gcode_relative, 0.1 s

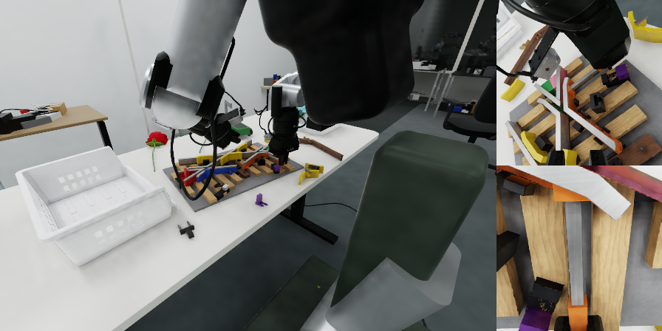R 161 -129 42, -1 1 -100, -16 -99 0, 12. L 275 8 146, -24 -80 -55, -71 53 -46, 19. Camera -295 509 447, 62 -62 -48, -70 -71 0

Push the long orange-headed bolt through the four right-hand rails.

T1 G91 G1 X0.5 Y-0.2 Z0.1 A0.0 B0.0 C0.0 S0.0
T2 G91 G1 X0.0 Y0.0 Z0.0 A0.0 B0.0 C0.0 S19.6
